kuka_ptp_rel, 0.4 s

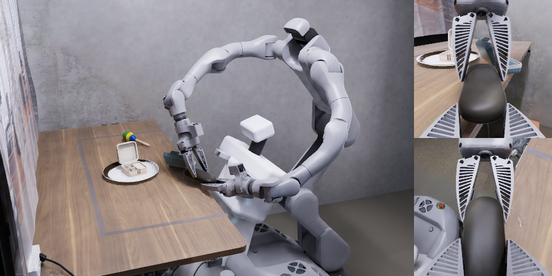R joints 38 -5 -125 -47 54 3 63, 518 95 62, -21 42 -88, 90 44 0, 60. L joints 45 47 28 -65 -39 -25 -59, 491 151 28, 41 -87 -26, -91 -42 0, 62. Camera 1062 1688 834, -32 -88 -34, -94 34 0

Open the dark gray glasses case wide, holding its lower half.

R: PTP_REL {A1 5.37, A2 -8.19, A3 -2.17, A4 -18.31, A5 -1.55, A6 -1.71, A7 -12.95}
R: GRIP(55.3)
L: PTP_REL {A1 0.00, A2 -0.19, A3 -0.10, A4 0.30, A5 -0.09, A6 -0.08, A7 -0.32}
L: GRIP(56.8)
